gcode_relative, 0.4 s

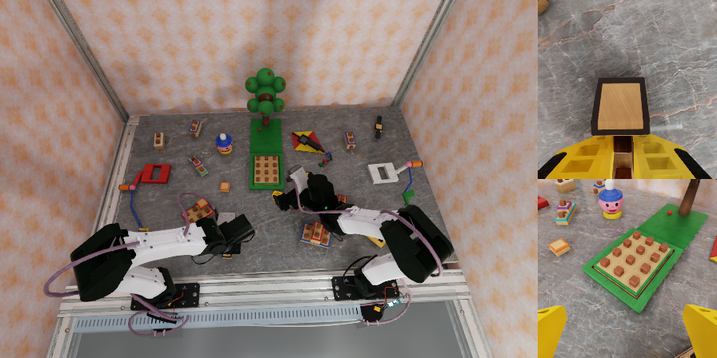R 316 -87 98, 72 53 -45, 60 -80 0, 93. L 154 119 31, 35 -2 -94, -7 -100 -1, 13. Camera -175 4 956, 52 -3 -85, -5 -100 0

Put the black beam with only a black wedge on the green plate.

T1 G91 G1 X0.0 Y0.0 Z0.0 A0.0 B0.0 C0.0 S92.5
T2 G91 G1 X-0.1 Y0.1 Z0.1 A-0.2 B-0.1 C0.0 S0.0
